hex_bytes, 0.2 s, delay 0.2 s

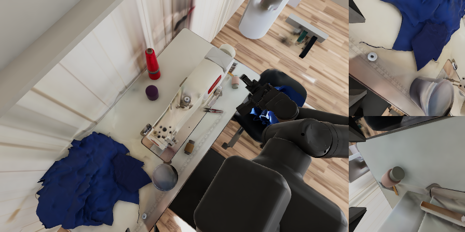R 368 878 413, -12 69 71, -72 -56 42, 107. L -137 897 -247, -7 78 62, 99 -3 14, 107. Camera 951, 0 97 26, 100 0 0

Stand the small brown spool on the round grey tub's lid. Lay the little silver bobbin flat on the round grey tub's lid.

81480080B8148277CC00080080280D7EB826816169
